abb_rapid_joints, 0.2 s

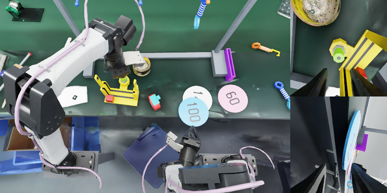R joints 96 120 35 -50 57 45, 127 -179 8, 87 -29 -39, 39 -5 92, 36. L joints -29 118 99 -70 0 39, 348 115 108, 2 -1 -100, -93 -37 -1, 34. Camera 55 3 715, 30 2 -95, 2 -100 -2
T_ROB_R: MoveAbsJ [96.2,120.1,35.1,-49.9,56.7,45.5], vmax, fine, tool0;
T_ROB_R: g_MoveTo 36.2;
T_ROB_L: MoveAbsJ [-29.5,117.9,99.1,-70.2,0.1,38.9], vmax, fine, tool0;
T_ROB_L: g_MoveTo 34.4;

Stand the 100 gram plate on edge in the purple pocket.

T_ROB_R: MoveAbsJ [95.9,119.3,36.0,-47.7,58.5,45.5], vmax, fine, tool0;
T_ROB_R: g_MoveTo 36.0;
T_ROB_L: g_MoveTo 35.1;
